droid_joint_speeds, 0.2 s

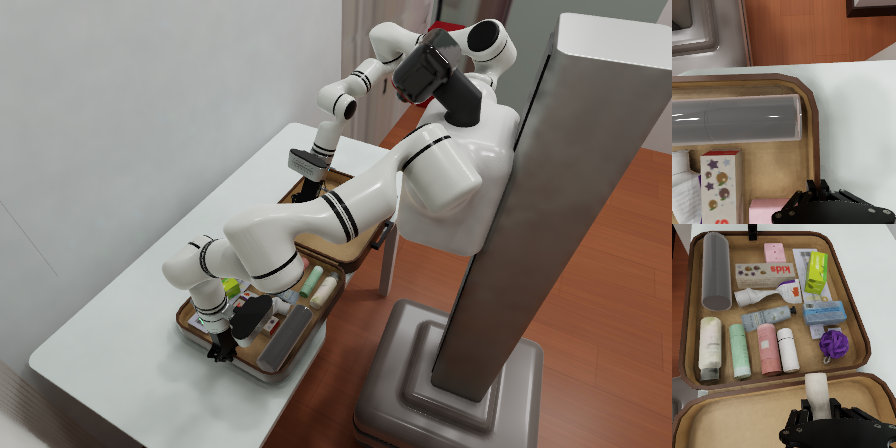R joints 66 93 -149 -85 68 50 -4, 340 28 104, 16 37 -92, 98 -18 9, 25. L joints -38 -66 149 60 -94 -56 176, 318 409 43, 0 0 -100, 7 100 0, 6. Camera -72 711 894, 29 -64 -71, -91 -42 0

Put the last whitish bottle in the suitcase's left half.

[0.30, 0.38, 0.07, 0.59, 0.14, -0.04, -0.24, 0.83, 0.00, 0.00, 0.00, 0.00, 0.00, 0.00, 0.00, 1.00]
